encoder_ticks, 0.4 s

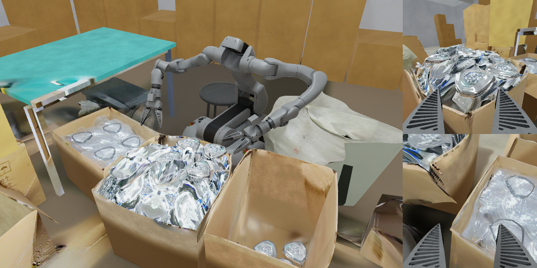R joints -65 -60 24 -132 52 -76 20, 474 -293 481, 51 31 -80, 54 -84 2, 119. L joints 132 48 -50 -138 -53 -1 -11, 420 307 586, 87 -38 -30, -42 -91 -7, 119. Camera 1476 1079 1552, -61 -56 -56, -68 73 0
1313,1367,2319,550,2642,1179,2277,119,3545,2591,1475,477,1446,2040,1922,119

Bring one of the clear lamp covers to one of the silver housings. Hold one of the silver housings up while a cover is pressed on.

1899,1211,1679,829,2439,1292,2616,119,3504,2636,1487,580,1415,1993,1802,119
